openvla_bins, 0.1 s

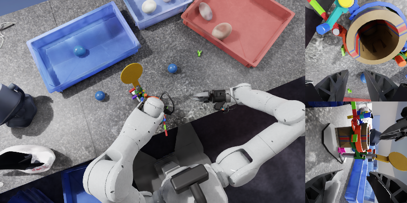R 237 -27 1101, -97 6 25, -26 -30 -92, 44. L 41 14 1037, 18 -10 98, -88 -46 11, 23. Camera 1257, 0 -24 -97

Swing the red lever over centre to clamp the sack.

128 128 128 128 128 128 140 128 129 128 125 125 114 78
